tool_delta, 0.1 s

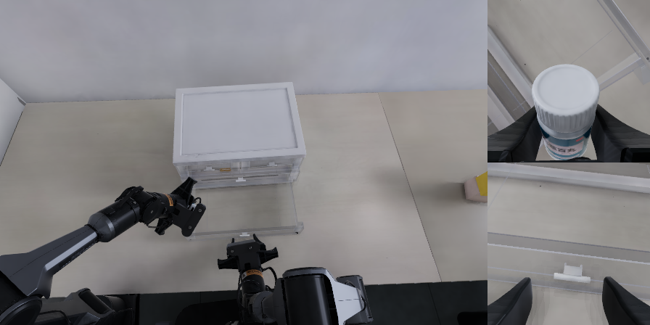R -1 849 172, -13 59 79, 98 -4 18, 55. L -157 765 248, 26 92 28, -53 38 -75, 35. Camera 888, 0 89 45, 100 0 0

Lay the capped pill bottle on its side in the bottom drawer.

R500500500500500500501 L508493506494501513489
